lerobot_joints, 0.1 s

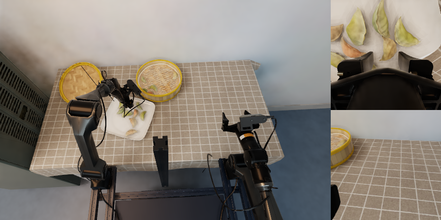R joints -1 12 -8 -1 20 0, 188 -301 202, 94 0 -33, 1 -100 3, 93. L joints -8 112 -70 -18 42 59, 384 195 37, 14 -20 -97, 83 56 0, 45. Camera -167 14 936, 48 -2 -88, -6 -100 -1
{"right_j1.pos": -1.2, "right_j2.pos": 12.0, "right_j3.pos": -7.8, "right_j4.pos": -1.5, "right_j5.pos": 20.4, "right_j6.pos": -0.3, "right_grip.pos": 93, "left_j1.pos": -7.9, "left_j2.pos": 112.5, "left_j3.pos": -69.5, "left_j4.pos": -18.0, "left_j5.pos": 41.6, "left_j6.pos": 58.7, "left_grip.pos": 46}

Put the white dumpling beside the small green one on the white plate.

{"right_j1.pos": 5.9, "right_j2.pos": 37.3, "right_j3.pos": -30.9, "right_j4.pos": -8.8, "right_j5.pos": 29.0, "right_j6.pos": 10.5, "right_grip.pos": 84, "left_j1.pos": -6.8, "left_j2.pos": 107.4, "left_j3.pos": -71.3, "left_j4.pos": -16.4, "left_j5.pos": 47.4, "left_j6.pos": 57.1, "left_grip.pos": 46}
